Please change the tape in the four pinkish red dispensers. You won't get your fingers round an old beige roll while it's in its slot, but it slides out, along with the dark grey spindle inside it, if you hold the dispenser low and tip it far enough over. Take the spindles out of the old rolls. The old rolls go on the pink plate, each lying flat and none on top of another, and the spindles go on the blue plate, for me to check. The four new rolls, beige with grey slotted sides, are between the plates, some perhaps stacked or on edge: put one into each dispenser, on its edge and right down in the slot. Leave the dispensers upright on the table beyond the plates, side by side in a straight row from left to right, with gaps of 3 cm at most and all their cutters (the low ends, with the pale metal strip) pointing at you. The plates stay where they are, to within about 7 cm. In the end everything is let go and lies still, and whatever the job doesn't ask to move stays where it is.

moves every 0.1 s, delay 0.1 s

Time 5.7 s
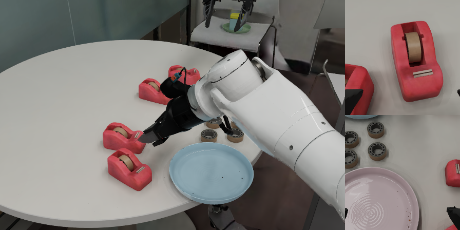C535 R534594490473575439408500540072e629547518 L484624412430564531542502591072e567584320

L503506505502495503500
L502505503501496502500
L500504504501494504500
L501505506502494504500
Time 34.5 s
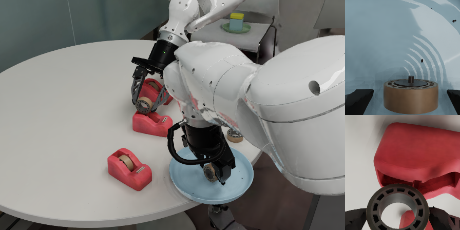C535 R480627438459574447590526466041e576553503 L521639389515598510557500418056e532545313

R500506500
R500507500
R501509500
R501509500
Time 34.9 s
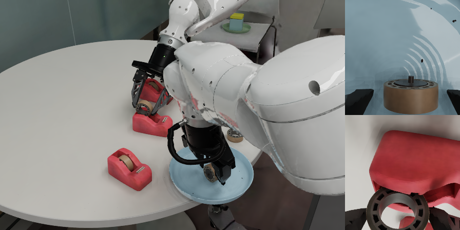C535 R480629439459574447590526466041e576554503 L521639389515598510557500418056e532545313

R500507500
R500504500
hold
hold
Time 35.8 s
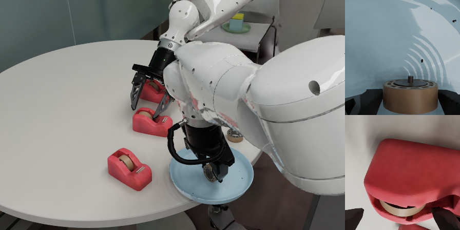C535 R480631438459574447590526466048e576554502 L521639389515598510557500418039e532545313

L500500500500500500462
L500500500500500500462
hold
R500488503 L505496508
R499477505 L510491516
R499466505 L514492523
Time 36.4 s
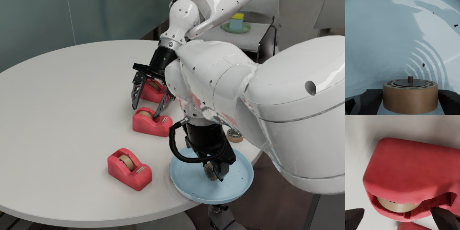C535 R480627439459575448590525466048e576553503 L523637392515598510558500418039e531546315

R502462503 L514496525
R502474501 L510499516
R500489500490517488500 L510499515
R501499500481535475500 L513499520
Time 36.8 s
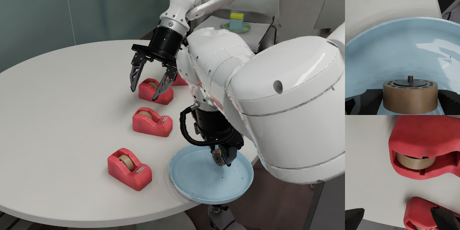C535 R480618440459575448588516455048e578551505 L527636400514598511558500419039e529548320

R500499500478540472500 L513499518503499496490
R500498498477540472500 L509500511507496491490
R500499499477540472500 L501501504510493489490
R500499499477540472500 L498500500511493488490
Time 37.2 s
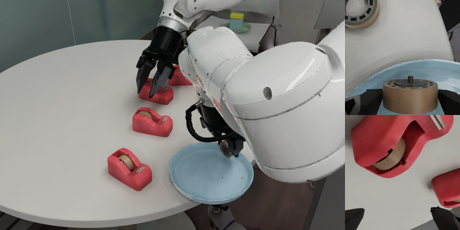C535 R480618441459575448549471418048e581559503 L532636407523596518560501420039e529550321

R500499500477541472500e508527483 L498500498511493487490
R501498500475544470500e505514491 L498501499511492487490
R503500502473548465500 L497501498511492487490
R507502499470552460500 L497501498511493487490
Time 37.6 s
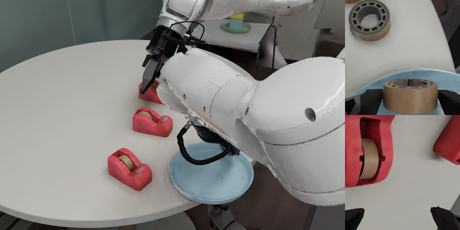C535 R478617441456574449483437424048e583570496 L532635407540582540569502427039e534551315

R509503497468552459500 L498492500507494491490
R509501496470549462500 L499483502505495494490
R508498503484527479500 L501478514506496495490
R508494509494509494500 L503481522506496496490
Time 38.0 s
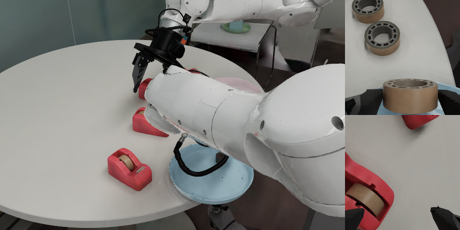C535 R481618441459575448420443480048e586575493 L532630410546573551574500433039e536553313

R508494515498506497500 L504489531507495495490e501514508
R509495515498506496500 L504497533508494494490e502520511
R513493519497509495500 L503501533508494495490
R517492525496511494500 L503501533507495496490
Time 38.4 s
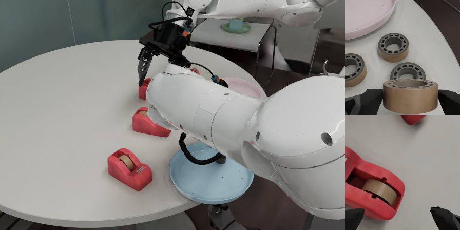C535 R486616447459576449415448492048e590575495 L534627423546563562579502439039e536558317

R519491527496512493500 L504500534505496496490
R519491527496512493500 L503500533504497496490
R519491526496512494500 L502500533504497497490
R519492527496512494500 L502501533504497497490
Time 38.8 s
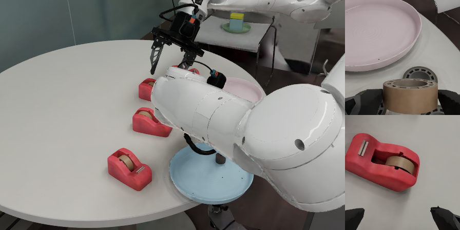C535 R494613458458577452410458511048e599574500 L535627438546556569582502443039e535564325

R519492526496512494500 L503501533503498497490
R518491527496512494500e521488516 L502501533503498498490
R519491527496512494500e521485517 L502501533503497498490e503516523
R518492528497512494500 L503501533502497498490e504516524
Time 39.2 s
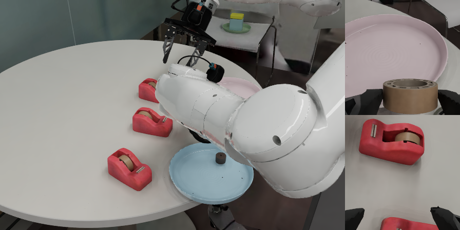C535 R502610469458578455410469530048e608571505 L537627452546551573584502446039e534569334

R518492526496512494500 L503501533502498498490
R518491527496512494500 L502500533503498498490
R519492527496512494500 L501501533503498498490
R519492527496513494500 L501501533502498498490
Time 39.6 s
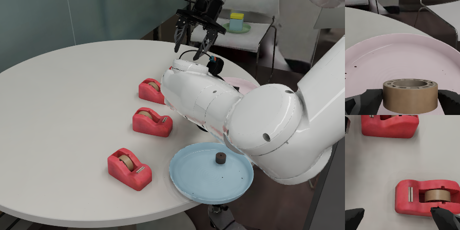C535 R510607480457580457414480547048e616566510 L539627466545547576586501449039e535574345

R519492527496513494500e522482511 L501501534502498499490
R519491527496512494500e521480511 L501501534502499499490
R519492528497512494500 L502501533502499498490
R517493526497512495500 L501502530
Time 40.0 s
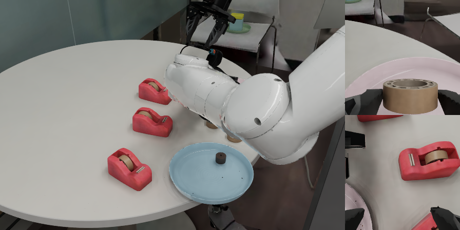C535 R517605489458581459422490562048e623561513 L540627479545543578587501450039e536576356

R510495517498508497500 L500502518501499499490
R506496510499505499500 L499507513e507505515
R506497509499504499500 L499513512500499500490
R506496509499503499500 L502512512501499499490
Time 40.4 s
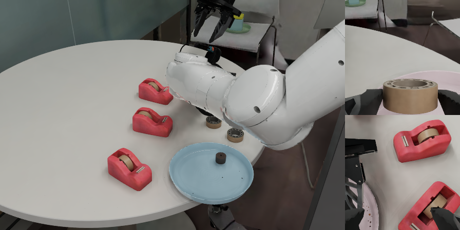C535 R522603496457581461430497571048e628558514 L540629488545541579587500451039e538577365

R503497506 L499509506
R502498506500502499500 L499510502
R503498505500503499500e503491503 L500510500
R503497505e504491504 L501510499
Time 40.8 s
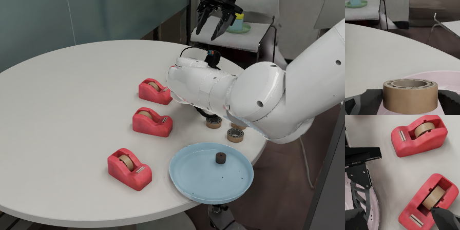C535 R523602498457581461432499573048e630557514 L540633490544540580588500452039e539578369

R503498505500501499500 L500509499
R502498504500502499500 L501509499
R502498505 L501509499
R502497504500502500500 L501509499
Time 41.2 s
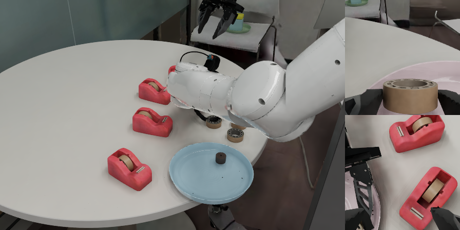C535 R524602500457582462434500575048e631555515 L540636490544540580588501452039e540578370

R500498503 L501505499
R499498501 L501503499
L501501499
R499498501 L501501499
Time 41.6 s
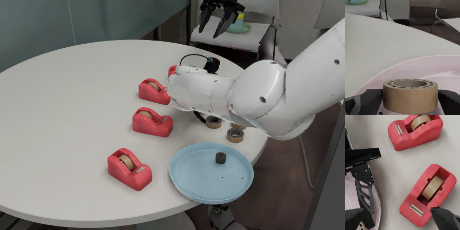C535 R525602500457582463435500576048e632554515 L540637489544541580588500452039e541578371

R499498501
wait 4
L500500500500500500514
L500500500500500500509
L500500500500500500507
hold
hold
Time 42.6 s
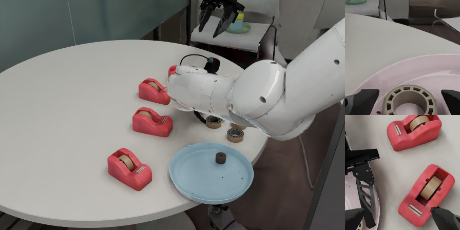C535 R525602500457582463435500576048e632554515 L540637489544541580588500452047e540578370

hold
L497487494
L494474488
L490468488498495500500
L489468490496491500500
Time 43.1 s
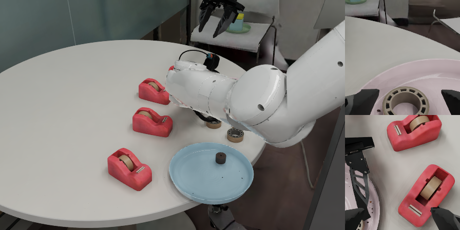C535 R524602500457582463435500576048e632554515 L538631485542543580589499455047e539578364

L493479494495487501500
L494491497493485501500
L497496498492485500500
L494496499492484500500
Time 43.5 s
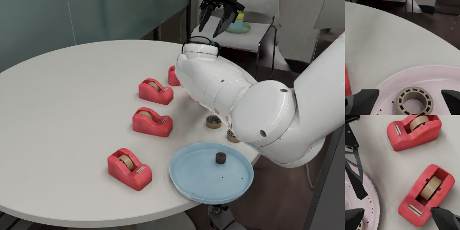C535 R524602500457582463435500576048e632554515 L534626483523553581597496475047e540580355

L495497499492483500500
L495497498492483500500e519514500
L496496499492484500500
L495495500493484500500
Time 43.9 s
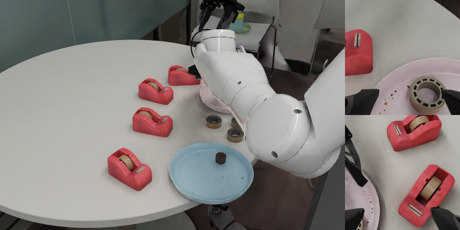C535 R524602500457582463435500576048e632554515 L531627482503565576600495501047e547585355

L493496500493483500500
L492497499493483499500
L491497498493483499500
L488498496493482499500
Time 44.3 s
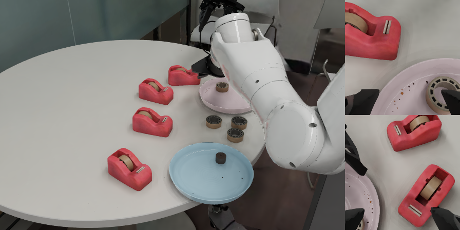C535 R524602500457582463435500576048e632554515 L527626481484573566596496527047e554589360

L486498496494483499500
L483498495495483500500
L482499495496482501500
L481500493498481501500e513504513
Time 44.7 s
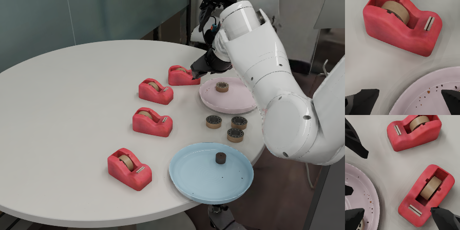C535 R524602500457582463435500576048e632554515 L520626478468578554585499552047e555589365

L481501493501482501500e508503507
L478501492502482503500
L480501492504483505500
L480501492506484507500
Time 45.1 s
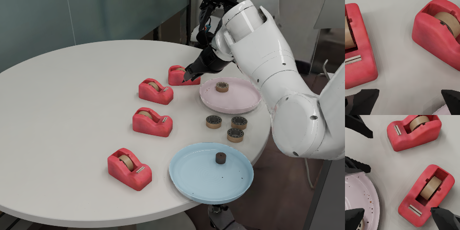C535 R524602500457582463435500576048e632554515 L511625475451574546569500573047e559590368

L489503495503491504500e497499496
L492503495503493504500e495499496
L485499495504491507500
L488502494503492506500
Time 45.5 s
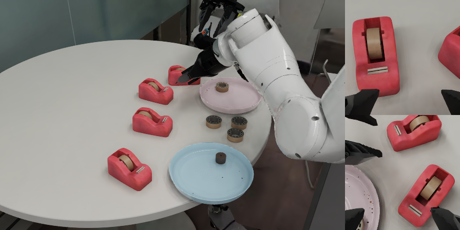C535 R524602500457582463435500576048e632554515 L505625473438566543557500582047e560591367

L494502496502495504500
L495502497502496503500
L494501497502496504500
L493502496502496504500
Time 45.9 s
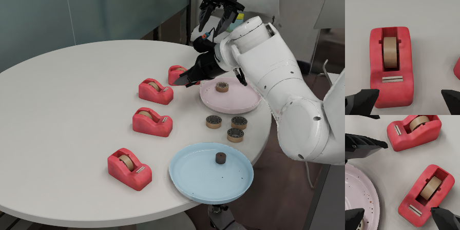C535 R524602500457582463435500576048e632554515 L502625473431560541551500586047e561591366

L493502496502495504500
L493502496502495504500
L496502497501496503500
L498501499
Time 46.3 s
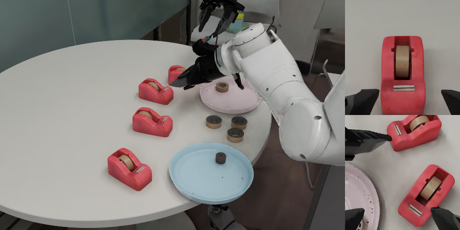C535 R524602500457582463435500576048e632554515 L499625471426555538546500589047e562592366

hold
hold
hold
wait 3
L496512500500500500525
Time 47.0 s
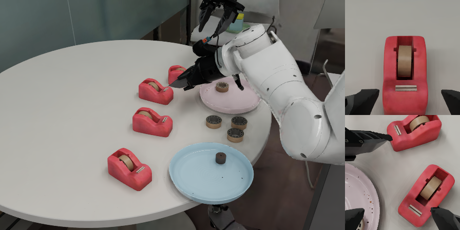C535 R524602500457582463435500576048e632554515 L499626471425555538545500589047e562592367

L493522501500500500525
L495518500499500500513
L494513503
L493512505
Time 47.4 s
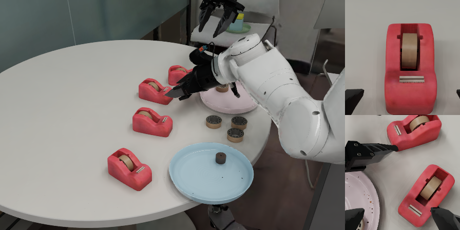C535 R524602500457582463435500576048e632554515 L497632472425555538545500589071e562591368

L492514503
L495509502
L496506502
L495505503
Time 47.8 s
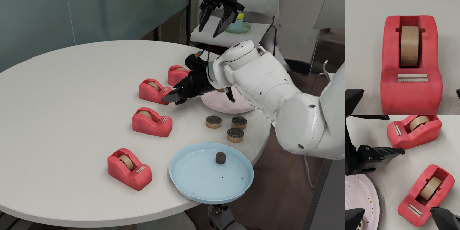C535 R524602500457582463435500576048e632554515 L495636472425555537545500589071e561591370

L495505504
L495505503
L495505503
L495505502
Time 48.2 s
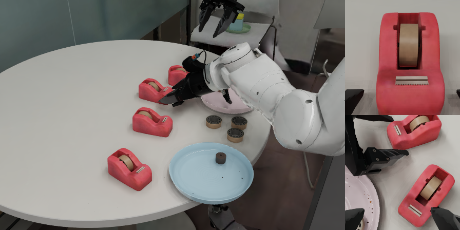C535 R524602500457582463435500576048e632554515 L493639474425555538545500589071e560590371

L496503502
L498501501
hold
hold
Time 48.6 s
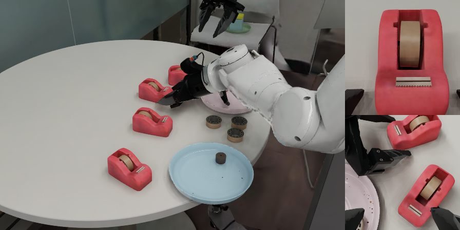C535 R524602500457582463435500576048e632554515 L492640474425555537545501589071e560590372

hold
R500500500500500500511 L500499501501500500460
R500500500500500500511 L500499500501500500460
R500500500500500500506 L500500500500500500460
L500500500500500500460
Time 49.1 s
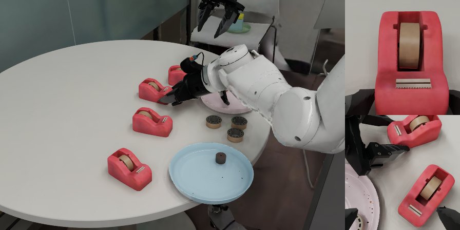C535 R524602500457582463435500576058e632554515 L492640474425554538545500589050e560590372

L500500500500500500460
L500500500500500500460
R501503494 L500486498
R502506489 L501471496500501500490
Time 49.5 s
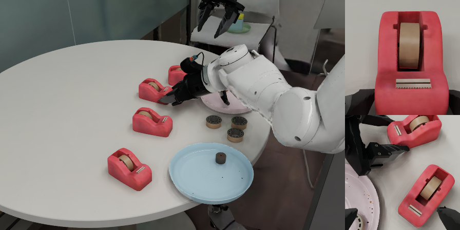C535 R524602500456582463435499576058e632555515 L492638474425555538545501589050e559590371

R502505490 L500475498
R502505489 L502484487501504501490
R502507487 L505488473499508501490
R503508484 L507489468499509501490
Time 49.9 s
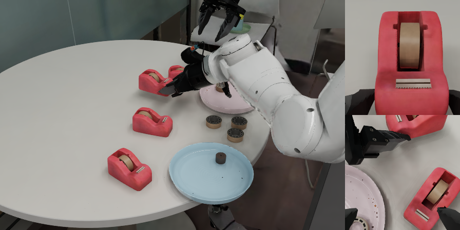C535 R525603496456582463435499576058e633556514 L492631470427554541549501587050e558590364

R503508484 L509488471500509501490
R503508484499500500500 L508491469500509502490
R503508484 L508492469499508503490e503495457
R503508485 L509494468498507503490e505493459
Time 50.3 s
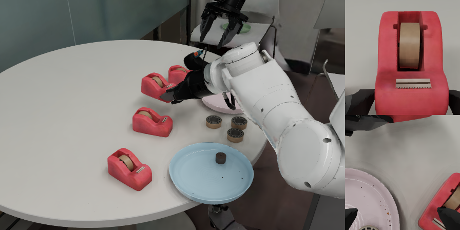C535 R526607489456582463435500576058e634558512 L495627455432553550561505579050e556588343

R503508485499500501500 L509495469499507503490
R503508484 L506495467498507505490
R503508484e503502498 L507495468498507505490
R503507484e503501498 L509496468498506505490
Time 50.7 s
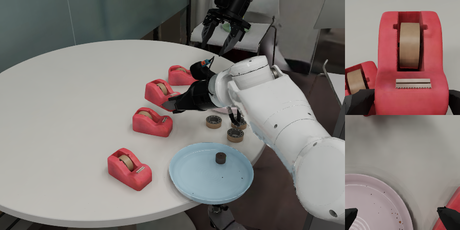C535 R526609483455581462435499576058e636561510 L498625441434550556568510572050e557583326

R504509484499500500500 L509497468498506505490
R503508484 L510497469498507506490
R504508484 L508497468497506507490e508477467
R503508484499500501500 L509498467497506507490e509476469
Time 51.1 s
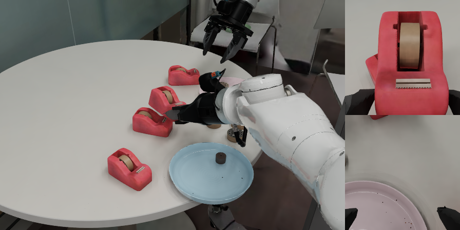C535 R527612478454580462435499576058e637563509 L501623428434546560573520565050e558573312

R503509484 L508497467497506507490
R504508484 L507497467497506508490
R503508484498500500500 L508497468497506509490
R503508483 L509500467497506510490
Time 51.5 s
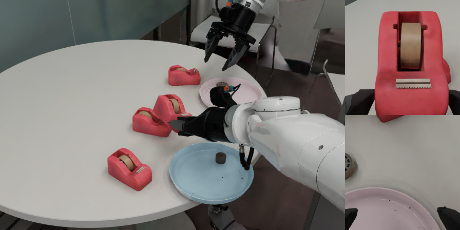C535 R528615472453579461435499576058e638565507 L503621414434540564575532558050e561562300

R504508484499500501500e504501497 L509500467497506510490
R504508484e505500498 L509502465496506510490
R505509484499500500500 L507502465496505511490
R503508484498500501500 L507504465497505511490
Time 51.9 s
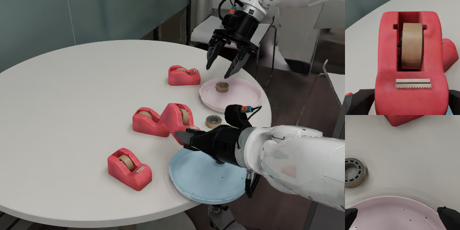C535 R529618466452578460436499577058e640567505 L506620401434531569573547549050e562550294

R503508484 L508505465497506512490
R504508484498500501500 L507506464496505513490
R504507484 L506506465497505512490
R503505489 L504505478498503506490
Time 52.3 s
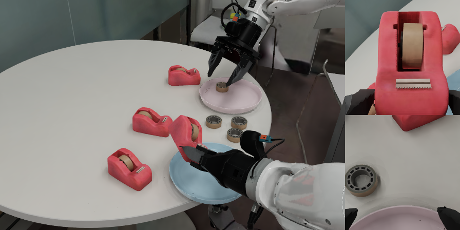C535 R530620460450576459436499577058e641569502 L509621388436520574567561541050e563544291

R502505489499501501500 L501505490485504516490
R502507487 L500500499474508530490
R504508483498500501500e504502496 L500499499471509534490
R503507484498500501500e503501497 L499498499471509534490
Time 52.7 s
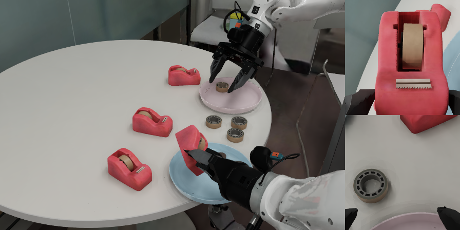C535 R530622455448575458437499577058e642571500 L510622385436521574541591510050e563543291

R504506490 L499498500484505519490
R503504491498500500500 L500499500484505519490e505502499
R502504491 L500500500474509530490e505502499
R503505489499500501500 L499500500473508531490
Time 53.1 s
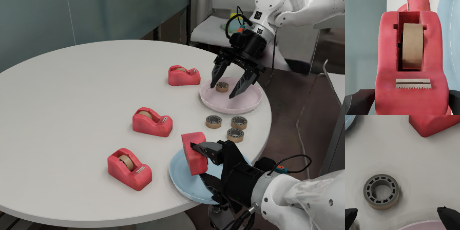C535 R531624452448574457437500577058e643572499 L510622385436521574502597475050e564543291

R502505491 L499499499477507526490
R502504492 L500499500482506521490
R501504493499500500500 L500499500483505521490
R502504492499501501500 L500500500481506522490
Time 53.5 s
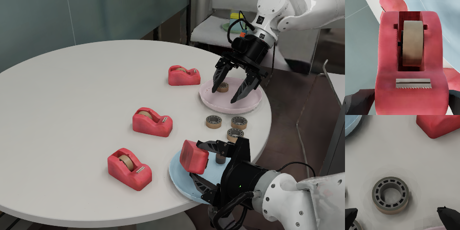C535 R531626449447573457437500577058e644573497 L509622385436521574465578448050e564544291

R502504492 L500500500480506522490
R502503494 L499499499489503513490
R501501498
hold
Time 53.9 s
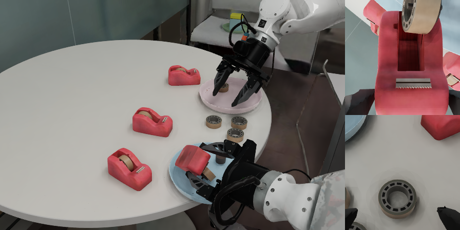C535 R532626447446572457437499578058e645574496 L510622385436521574449560438050e563544291

hold
hold
hold
hold
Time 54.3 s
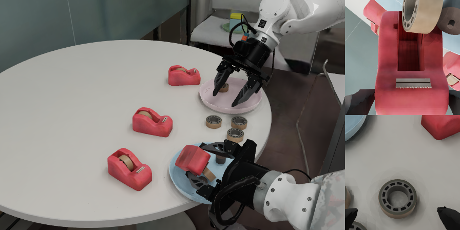C535 R532627447446572457437500578058e645574496 L510622385436521574449560438050e563542291

L498491499504499495490
L497483498508498491490
L497471500507498494490
L499466501504499496490
L501478502518495480490
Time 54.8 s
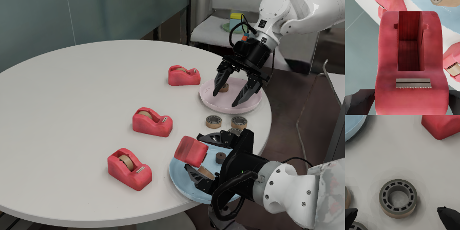C535 R532627447446572457437500578058e645574496 L508612384435521573457569442050e562536289

L501493502532491464490
L501498501537488459490
L499497500537488459490
L501498501536489461490
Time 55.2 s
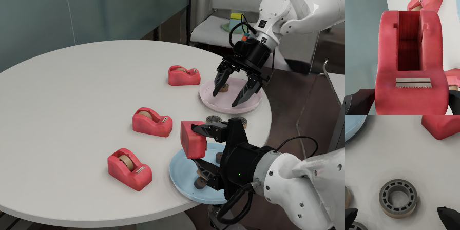C535 R532627447446572457437500578058e645574496 L509611384436521574514598485050e562532289

L500499500535489461490
L500500500535489460490
L499499500535489461490
L500500500534489461490
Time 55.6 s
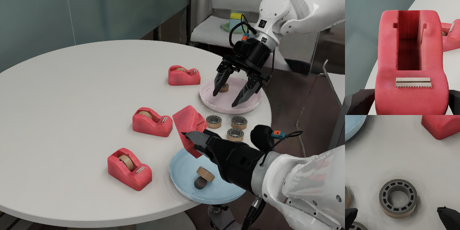C535 R532627447446572457437500578058e645574496 L508610384436520574565566538050e562532289

L500500500534489461490
R498503498e497499503 L494503511520489474490
R497507497e495501502 L487507521504489487490
R497510498 L486504530501489490490
